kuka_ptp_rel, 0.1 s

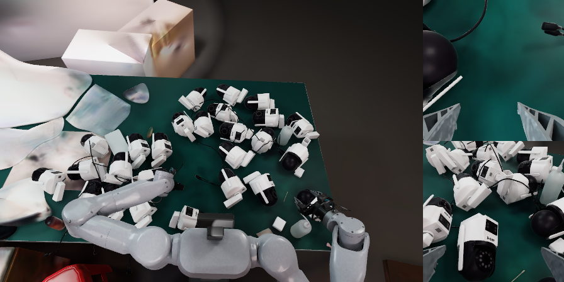R joints 15 56 -9 -127 55 31 51, 256 -396 322, 76 33 -56, 40 -92 0, 82. L joints 3 -16 17 -131 -129 34 58, 343 212 151, 34 -2 -94, -21 -98 -5, 50. Camera -112 27 1341, 53 -1 -85, 3 -100 3

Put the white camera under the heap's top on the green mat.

L: PTP_REL {A1 -1.20, A2 1.90, A3 -0.63, A4 0.72, A5 -3.29, A6 -1.16, A7 3.85}
L: GRIP(51.0)
